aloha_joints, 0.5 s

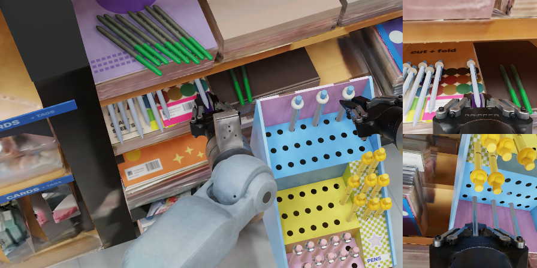R joints -99 -49 41 110 -51 -5 -10, 602 -259 194, 72 19 -67, -26 97 0, 9. L joints 2 -85 45 -62 -79 10 -57, 745 -48 57, 86 2 -50, 1 -100 -1, 19. Camera 115 103 1162, 44 -10 -89, -23 -97 0
[0.029, -1.491, 0.782, -1.077, -1.373, 0.171, -0.991, 0.18, -1.729, -0.847, 0.718, 1.916, -0.889, -0.087, -0.171, 0.09]

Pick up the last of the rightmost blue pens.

[0.031, -1.488, 0.783, -1.083, -1.375, 0.166, -0.992, 0.00, -1.729, -0.847, 0.718, 1.915, -0.889, -0.087, -0.171, 0.23]
